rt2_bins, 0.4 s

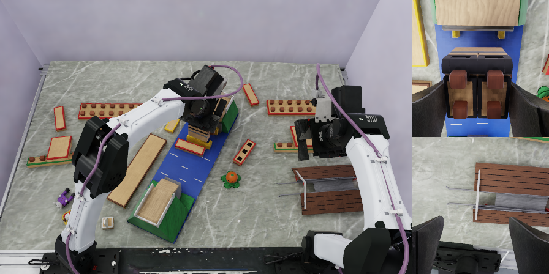R 243 -312 185, 42 5 -91, 11 -99 -1, 78. L 393 -17 109, 45 -22 -87, -44 -90 0, 64. Camera -189 9 974, 52 -4 -85, -2 -100 3

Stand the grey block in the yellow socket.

0 128 128 128 128 128 128 24 129 128 127 128 127 128 187
